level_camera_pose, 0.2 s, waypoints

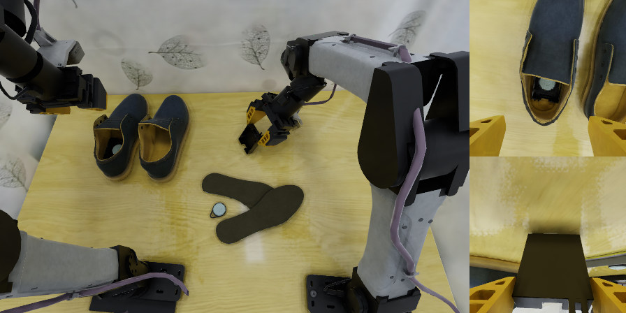R 37 506 294, -61 76 -24, 41 5 -91, 53. L -321 364 278, -5 98 18, 99 3 10, 60. Camera 562, -4 91 41, 100 4 0
R509626324439576476541505409053 L420591320495598518599503510060

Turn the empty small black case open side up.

R515635324456587478542499409050 L420591320495598518599503510059
